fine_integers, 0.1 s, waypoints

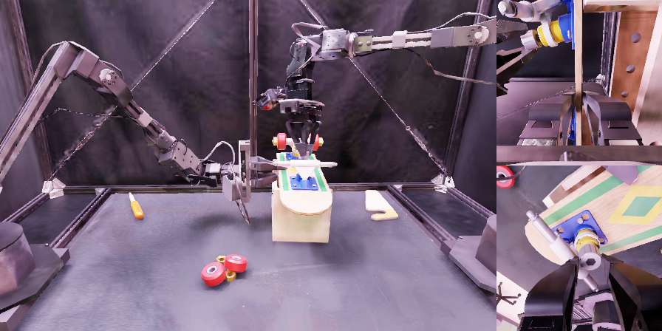R 198 -105 201, -26 2 -97, 77 -59 -22, 21. L 259 -70 132, -8 -100 1, 0 -1 -100, 7. Camera -467 43 409, 94 -4 -34, -4 -100 0
19820,-10510,20053,-26705,-13435,3359,2064,25897,-6979,13173,-945,-21674,21945,686

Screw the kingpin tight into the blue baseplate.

20118,-10409,19620,-30931,-366,4024,0,25620,-6850,12871,-1235,-21782,21720,0
